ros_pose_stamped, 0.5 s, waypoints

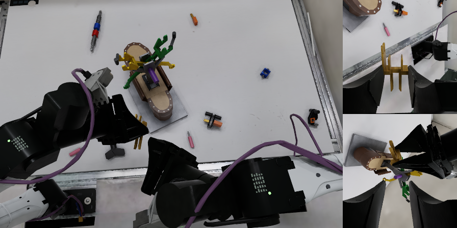R 83 -1 278, 44 64 -63, 26 58 77, 38. L 144 47 227, 38 -68 -63, -20 -72 66, 39. Camera -30 -28 804, 33 -1 -94, -7 -100 -1
right_pose: {position: {x: 0.0828, y: -0.0010, z: 0.2776}, orientation: {x: 0.218, y: 0.876, z: 0.404, w: 0.151}}
right_gripper: {position: 0.0384}
left_pose: {position: {x: 0.1443, y: 0.0470, z: 0.2266}, orientation: {x: 0.902, y: -0.023, z: 0.219, w: 0.372}}
left_gripper: {position: 0.0386}

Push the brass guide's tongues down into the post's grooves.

right_pose: {position: {x: 0.0788, y: 0.0125, z: 0.2624}, orientation: {x: 0.142, y: 0.893, z: 0.379, w: 0.197}}
right_gripper: {position: 0.0393}
left_pose: {position: {x: 0.1422, y: 0.0374, z: 0.2431}, orientation: {x: 0.890, y: -0.033, z: 0.215, w: 0.401}}
left_gripper: {position: 0.0000}
